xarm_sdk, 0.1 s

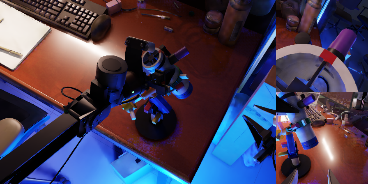R 289 -241 253, 74 65 -18, 66 -75 1, 37. L 411 -39 252, 62 -71 -34, -57 -70 42, 56. Camera 2 -4 879, 48 4 -88, 2 -100 -3
right.set_servo_cartesian([288.9, -240.9, 253.1, 175.8, -79.7, 45.3])
right.set_gripper_position(356)
left.set_servo_cartesian([411.3, -38.9, 251.6, 128.5, -57.2, 7.2])
left.set_gripper_position(540)

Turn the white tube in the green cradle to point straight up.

right.set_servo_cartesian([288.2, -240.9, 255.0, 174.2, -79.7, 47.1])
right.set_gripper_position(367)
left.set_servo_cartesian([414.9, -37.2, 251.6, 130.0, -57.2, 8.4])
left.set_gripper_position(484)
